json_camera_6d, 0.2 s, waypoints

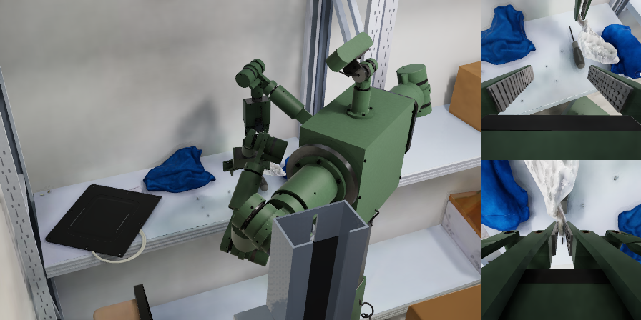R 62 -39 2149, 1 81 59, -97 14 -17, 12. L 18 43 1967, -3 31 95, 100 -4 4, 85. Camera 1290, 0 -83 -56
{"right": {"position": [0.062, -0.039, 2.149], "rotation": [0.224, 0.569, -0.792, -0.975, 0.143, -0.173], "gripper": 0.012}, "left": {"position": [0.018, 0.043, 1.967], "rotation": [-0.052, -0.951, 0.303, 0.998, -0.041, 0.045], "gripper": 0.085}}

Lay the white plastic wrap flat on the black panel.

{"right": {"position": [0.057, -0.032, 2.139], "rotation": [-0.153, 0.560, -0.814, -0.988, -0.091, 0.124], "gripper": 0.000}, "left": {"position": [0.057, 0.021, 2.016], "rotation": [-0.014, -0.972, 0.236, 1.000, -0.011, 0.014], "gripper": 0.085}}
